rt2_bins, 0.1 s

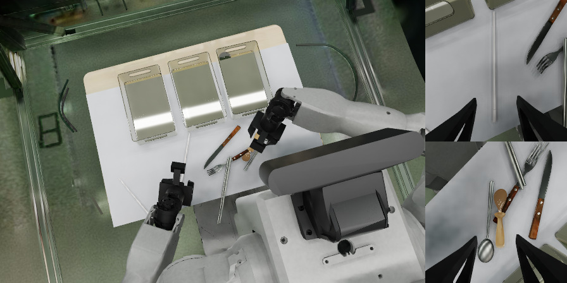R 307 -57 90, -27 26 -93, 70 71 0, 55. L 235 240 81, 43 -18 -88, -40 -92 0, 55. Camera 144 148 1124, 19 -5 -98, -26 -97 0

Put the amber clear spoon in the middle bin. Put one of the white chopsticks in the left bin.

0 128 129 124 128 127 127 101 131 127 126 123 118 129 98
